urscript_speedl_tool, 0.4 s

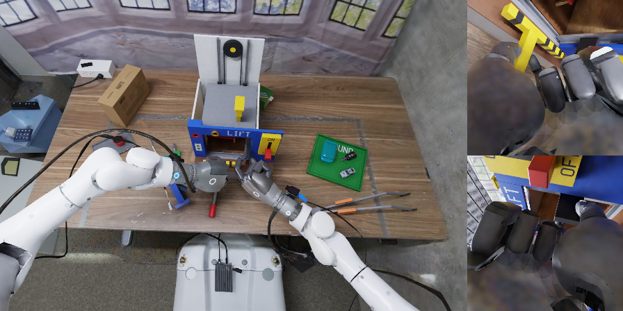R 59 727 350, -11 11 99, 79 61 2, 19, tips -50 -146 237, -47 -174 236, -21 -141 139, -5 -146 136, 10 -156 126. L -50 753 311, 5 74 67, 100 0 -7, 15, tips -43 150 224, -43 174 224, -19 147 133, 2 149 132, 19 156 121. Camera 880, 2 90 44, 100 -2 0

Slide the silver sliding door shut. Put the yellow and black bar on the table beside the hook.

speedl(in_tool([0.000, 0.000, 0.000, 0.00, 0.00, 0.00]), a=5) # right
rq_move(255) # right
set_thumb([0.000, 0.000, 0.000]) # right
set_index([0.000, 0.000, 0.000]) # right
set_middle([0.000, 0.000, 0.000]) # right
set_ring([0.000, 0.000, 0.000]) # right
set_little([0.000, 0.000, 0.000]) # right
speedl(in_tool([-0.005, -0.026, -0.012, 0.06, 0.02, -0.08]), a=5) # left
rq_move(255) # left
set_thumb([0.000, 0.000, 0.000]) # left
set_index([0.000, 0.000, 0.000]) # left
set_middle([0.000, 0.000, 0.000]) # left
set_ring([0.000, 0.000, 0.000]) # left
set_little([0.000, 0.000, 0.000]) # left
